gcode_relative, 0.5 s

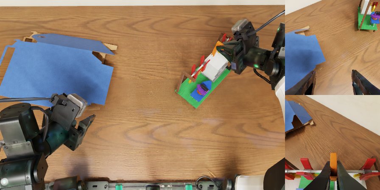R 421 -204 242, 57 64 -51, 72 -69 -6, 8. L 210 191 270, 64 -45 -62, -57 -82 1, 50. Camera 53 36 883, 32 0 -95, 0 -100 0

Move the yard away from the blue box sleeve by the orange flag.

T1 G91 G1 X2.6 Y-53.0 Z-0.4 A0.1 B0.0 C-8.7 S0.0
T2 G91 G1 X0.0 Y0.0 Z0.0 A0.0 B0.0 C0.0 S49.6
